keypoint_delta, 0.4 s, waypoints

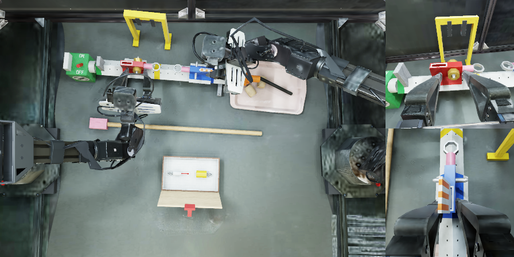R 52 787 235, -60 80 3, 8 2 100, 14. L -141 794 233, 7 23 97, 100 0 -7, 38. Camera 897, 1 99 10, 100 -1 0

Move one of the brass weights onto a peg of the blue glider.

R500500500501500514499500486 L500500500463500503539500497
